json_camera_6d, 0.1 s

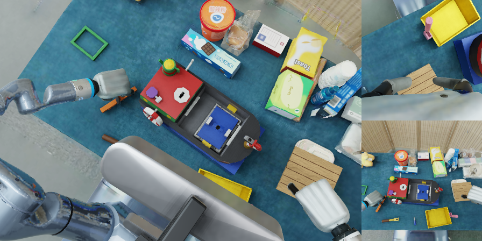R 310 207 820, -15 26 95, -56 -82 14, 35, tips -15 100 119, -28 131 136, -31 81 85, -49 78 81, -63 79 64. L -211 -79 1045, -9 46 88, 94 -25 23, 27, tips 17 98 118, 36 124 135, 29 80 71, 47 78 67, 63 84 55. Camera 1083, 0 -17 -99
{"right": {"position": [0.310, 0.207, 0.820], "rotation": [-0.815, 0.514, -0.266, -0.561, -0.816, 0.140], "gripper": 0.035, "thumb": [-0.015, 0.100, 0.119], "index": [-0.028, 0.131, 0.136], "middle": [-0.031, 0.081, 0.085], "ring": [-0.049, 0.078, 0.081], "little": [-0.063, 0.079, 0.064]}, "left": {"position": [-0.211, -0.079, 1.045], "rotation": [-0.327, -0.853, 0.407, 0.941, -0.251, 0.229], "gripper": 0.027, "thumb": [0.017, 0.098, 0.118], "index": [0.036, 0.124, 0.135], "middle": [0.029, 0.080, 0.071], "ring": [0.047, 0.078, 0.067], "little": [0.063, 0.084, 0.055]}}

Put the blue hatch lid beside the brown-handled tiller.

{"right": {"position": [0.310, 0.207, 0.820], "rotation": [-0.815, 0.514, -0.266, -0.560, -0.816, 0.140], "gripper": 0.041, "thumb": [-0.015, 0.100, 0.119], "index": [-0.028, 0.130, 0.136], "middle": [-0.031, 0.081, 0.085], "ring": [-0.049, 0.078, 0.081], "little": [-0.063, 0.079, 0.064]}, "left": {"position": [-0.213, -0.090, 0.994], "rotation": [-0.259, -0.879, 0.400, 0.960, -0.190, 0.205], "gripper": 0.034, "thumb": [0.016, 0.098, 0.118], "index": [0.036, 0.123, 0.134], "middle": [0.029, 0.080, 0.071], "ring": [0.047, 0.078, 0.067], "little": [0.063, 0.084, 0.055]}}
